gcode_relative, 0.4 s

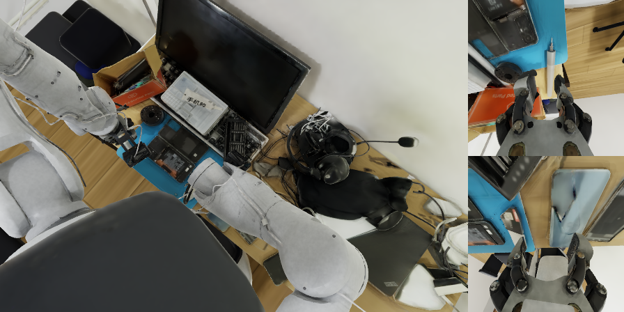R 228 86 36, 0 0 -100, 13 -99 0, 85. L 127 403 73, 1 3 -100, -100 9 0, 32. Camera 203 -11 1010, 14 16 -98, 75 -66 0

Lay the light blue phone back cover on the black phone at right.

T1 G91 G1 X9.5 Y-20.8 Z-2.0 A0.3 B-0.6 C-0.3 S85.7
T2 G91 G1 X0.0 Y0.0 Z0.0 A0.0 B0.0 C0.0 S31.9
